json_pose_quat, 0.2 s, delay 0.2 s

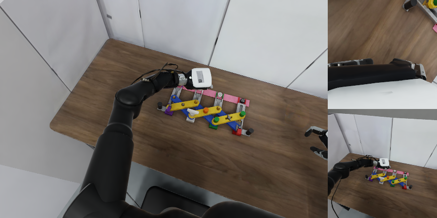R 413 -350 126, 13 31 -94, 80 53 28, 37, tips -47 130 169, -44 182 167, -39 122 101, -55 121 97, -76 122 92. L 581 84 31, 28 -5 -96, 20 -97 11, 18, tips 28 139 173, 26 173 173, 27 120 107, 46 120 106, 67 124 106. Camera 56 99 807, 42 13 -90, 31 -95 0
{"right": {"position": [0.413, -0.350, 0.126], "rotation": [0.012, -0.454, -0.875, -0.169], "gripper": 0.037, "thumb": [-0.047, 0.130, 0.169], "index": [-0.044, 0.182, 0.167], "middle": [-0.039, 0.122, 0.101], "ring": [-0.055, 0.121, 0.097], "little": [-0.076, 0.122, 0.092]}, "left": {"position": [0.581, 0.084, 0.031], "rotation": [0.042, 0.984, 0.109, 0.136], "gripper": 0.018, "thumb": [0.028, 0.139, 0.173], "index": [0.026, 0.173, 0.173], "middle": [0.027, 0.120, 0.107], "ring": [0.046, 0.120, 0.106], "little": [0.067, 0.124, 0.106]}}

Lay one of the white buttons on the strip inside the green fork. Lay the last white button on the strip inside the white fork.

{"right": {"position": [0.416, -0.348, 0.132], "rotation": [0.005, -0.452, -0.874, -0.176], "gripper": 0.045}, "left": {"position": [0.582, 0.084, 0.030], "rotation": [0.041, 0.983, 0.112, 0.140], "gripper": 0.000, "thumb": [0.028, 0.138, 0.174]}}
